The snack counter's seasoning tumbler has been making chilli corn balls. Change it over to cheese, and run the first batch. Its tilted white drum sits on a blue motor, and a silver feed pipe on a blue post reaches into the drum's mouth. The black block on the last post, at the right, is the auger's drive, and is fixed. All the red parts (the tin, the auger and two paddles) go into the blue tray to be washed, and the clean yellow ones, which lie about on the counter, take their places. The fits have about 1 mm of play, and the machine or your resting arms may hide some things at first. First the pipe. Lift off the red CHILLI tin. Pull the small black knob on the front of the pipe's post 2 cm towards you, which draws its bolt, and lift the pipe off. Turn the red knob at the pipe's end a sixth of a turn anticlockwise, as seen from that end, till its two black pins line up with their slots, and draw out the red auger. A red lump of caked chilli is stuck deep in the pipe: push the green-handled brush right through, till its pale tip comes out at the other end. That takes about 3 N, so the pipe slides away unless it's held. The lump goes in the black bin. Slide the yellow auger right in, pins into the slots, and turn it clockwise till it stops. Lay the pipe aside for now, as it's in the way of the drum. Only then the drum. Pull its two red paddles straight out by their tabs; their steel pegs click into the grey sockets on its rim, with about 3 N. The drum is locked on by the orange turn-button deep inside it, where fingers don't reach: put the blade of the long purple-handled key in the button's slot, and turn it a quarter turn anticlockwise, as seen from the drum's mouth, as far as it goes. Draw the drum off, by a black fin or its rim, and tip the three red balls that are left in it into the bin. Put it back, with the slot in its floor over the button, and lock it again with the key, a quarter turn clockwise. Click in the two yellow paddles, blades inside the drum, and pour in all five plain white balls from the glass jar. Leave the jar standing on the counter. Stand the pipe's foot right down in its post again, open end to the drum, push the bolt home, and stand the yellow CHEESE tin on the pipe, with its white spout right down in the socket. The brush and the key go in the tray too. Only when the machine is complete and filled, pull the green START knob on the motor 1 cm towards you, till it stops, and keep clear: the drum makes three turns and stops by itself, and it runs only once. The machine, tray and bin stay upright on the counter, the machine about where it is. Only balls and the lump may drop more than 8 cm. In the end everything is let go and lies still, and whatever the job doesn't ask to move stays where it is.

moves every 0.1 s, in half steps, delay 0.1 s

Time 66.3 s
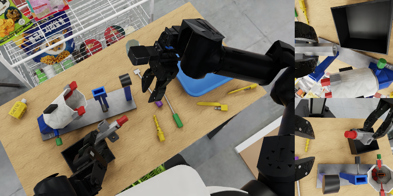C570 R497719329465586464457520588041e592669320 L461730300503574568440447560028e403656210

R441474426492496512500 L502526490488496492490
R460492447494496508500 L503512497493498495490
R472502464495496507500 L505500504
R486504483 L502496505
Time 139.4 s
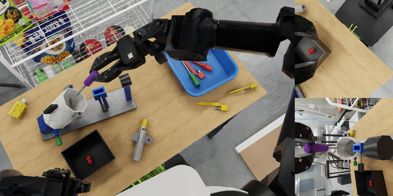C570 R458692338417546468536499407022e589643328 L444741264503599514402500521044e401654198

R518462508
R508480501
R503490503
hold
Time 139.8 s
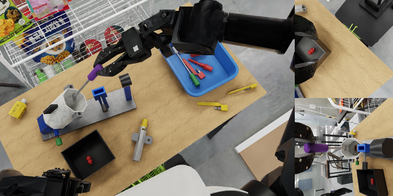C570 R461686339417547469536500407022e593640327 L444741264503599514402500521044e401654198

hold
R507482514500506500490 L495496511501488494487
R512468527500512500490 L488492523501474487487
R515456550502518501490 L473484541500458480490
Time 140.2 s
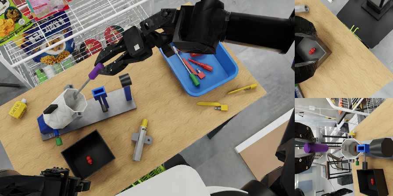C570 R462685341417547471533500406022e594639327 L444740265506599515401503515039e401654197

R516458562500520500490 L469482550498450475500
R514490576502524501490 L457476562497440472500
R512524586502526501490 L455472567494432469500
R513542578498524499490 L449472569490430467500
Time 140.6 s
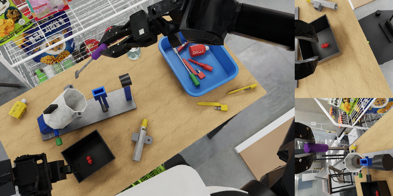C570 R466681357413547487515501401022e597638326 L436735278521596518408525470032e400653197

R511540573498524499490 L452472568487434466500
R505520553500518500490 L454472569483436464500
R506508536500510500490 L454472569480436465500
R501500518 L452472568478436466500
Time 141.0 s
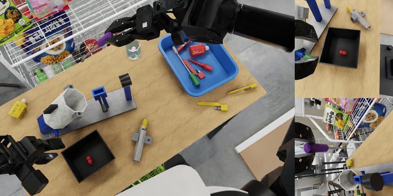C570 R468686368412547498503500400022e596640326 L428730290535592520437539433032e401654201

R499500506 L453470567477438463500e512520542
L453470567473440462500e517522551
L458470569471440461500
L461470568471444463500
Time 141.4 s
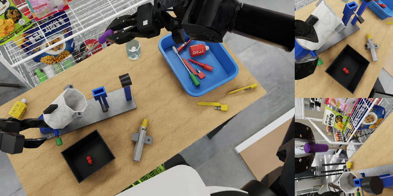C570 R468686370412547499502500400022e596640326 L418723304549584522485533407032e404656211

L462470566468448464500
L471478561473456468500
L482486555476464474500
L495500535482474481500
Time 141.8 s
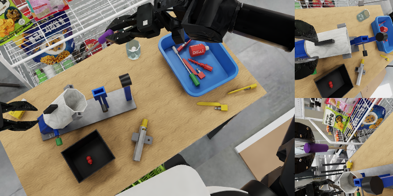C570 R468686370412547499502500400022e596640326 L411719316561576524525510404032e409657225

L507504523489484486500
L505506509494492493500
L505504504
hold
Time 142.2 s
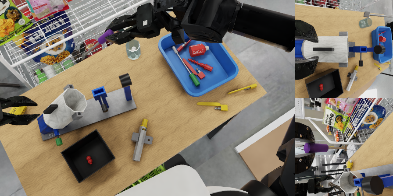C570 R468686370412547499502500400022e596640326 L411719320564573525536501407032e414658232

hold
hold
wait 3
L511512505
L522524510
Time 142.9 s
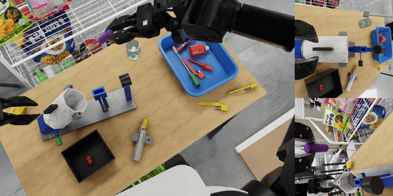C570 R468686370412547499502500400022e596640326 L412720321564572526536501407032e414658232

L533536510
L538540513
L534534508
L524526506
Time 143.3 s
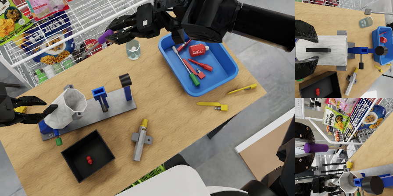C570 R468686370412547499502500400022e596640326 L418726323564572526536501407032e415661232

L512514503498502499467
L506506501500502500467
L502502501499502502478
L500502500499500502491
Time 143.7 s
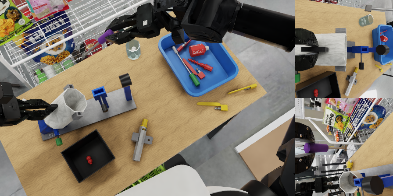C570 R468686370412547499502500400022e596640326 L419728323565572525536501407010e416662233

L501502498499500502491
L501502498500502500491
hold
hold
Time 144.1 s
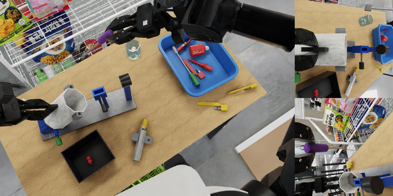C570 R468686370412547499502500400022e596640326 L420728323565572525535501406010e416662234

hold
hold
L512490503
L523478508
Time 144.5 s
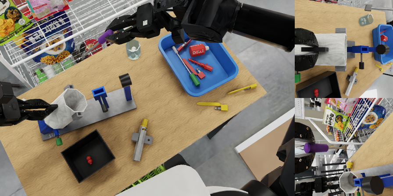C570 R468686370412547499502500400022e596640326 L420728323564573525536500407010e416661233

L531468509
L532464512
L522456510
L515444506
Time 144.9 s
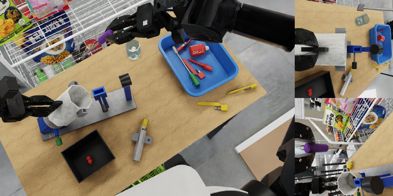C570 R468686370412547499502500400022e596640326 L425723325565573524535500406010e413659230

L506438501502504505491
L504436495502508510491
L495450472503516517491
L487464450503522523491
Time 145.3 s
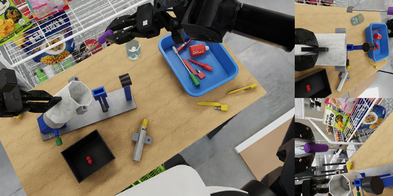C570 R468686370412547499502500400022e596640326 L426712324562576522531502405010e410653227

L477472424500530529491
L472472411501538533491
L464492408498538534491
L465512412495538531491
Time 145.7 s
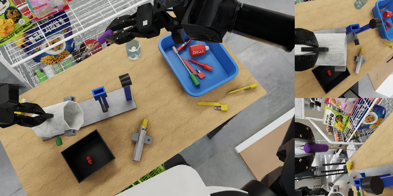C570 R468686370412547499502500400022e596640326 L420708306545589507504506400010e404647217

L478532431494534524491
L488540453494528519491
L505532469494520513491
L514520482497514507491
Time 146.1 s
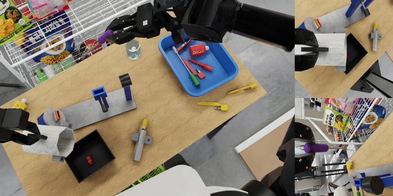C570 R468686370412547499502500400022e596640326 L417715295532595495483501401010e402646213

L512506492498508504491
L505502498
hold
hold
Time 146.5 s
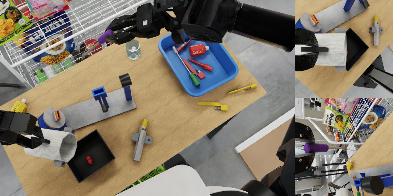C570 R468686370412547499502500400022e596640326 L418716294530595493480500402010e402646213

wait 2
L512500499503500512491
L521502496506500527491
L532500492508502536491
L535502491510502542491
L542502490509504543491
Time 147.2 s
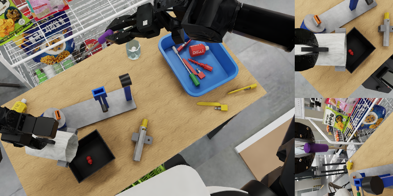C570 R468686370412547499502500400022e596640326 L423717293505600499481500402010e402643212

L542502488507504543491
L549502489508504541491
L547502488508504541491e521468562
L540502489506504531491e523462561
